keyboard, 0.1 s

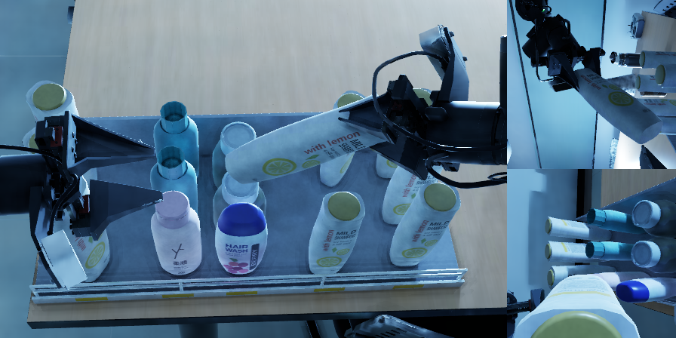R 132 543 385, -77 50 39, 56 83 3, 43. L -85 540 320, 100 -1 9, 0 100 2, 84. Camera 872, 3 85 52, 100 -4 0

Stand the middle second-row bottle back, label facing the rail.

R> d4 f2 w6 i1 l4 x43
